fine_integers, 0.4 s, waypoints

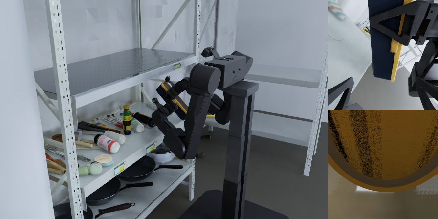R 450 -120 163, 70 20 -68, 27 -96 1, 66. L 358 -27 127, 18 -97 -16, -64 -24 73, 99. Camera -669 1454 787, 55 -76 -34, -81 -59 0
45040,-12038,16286,-27629,-3900,-12024,6607,35798,-2670,12733,17075,-4842,6740,9899

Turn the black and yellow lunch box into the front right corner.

43316,-11269,16326,-27463,-4106,-12032,4952,34318,-4174,11870,16856,-5129,6937,9899
